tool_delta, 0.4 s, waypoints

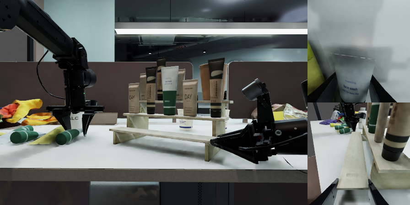R 136 77 353, -82 17 55, 56 1 83, 49. L -241 98 558, 0 99 12, 100 0 -2, 45. Camera 116, 0 0 100, 100 0 0

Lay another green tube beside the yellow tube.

R500500500500500500493 L499499501500499500496
